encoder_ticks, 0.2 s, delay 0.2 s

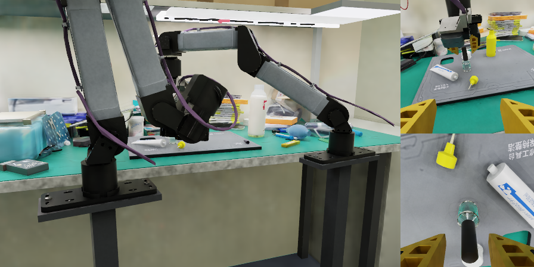R joints 45 148 147 -90 0 -115, 345 35 82, -1 0 -100, 35 94 0, 36. L joints -97 83 9 43 -79 -25, 134 88 112, 95 -29 -10, -30 -95 -9, 57. Camera -582 382 238, 89 -42 -19, -43 -90 -1
2562,3729,3724,1028,2045,742,36,941,2987,2148,2534,1153,1760,57

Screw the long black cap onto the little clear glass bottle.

2562,3720,3698,1051,2047,742,9,941,2987,2148,2534,1153,1760,56
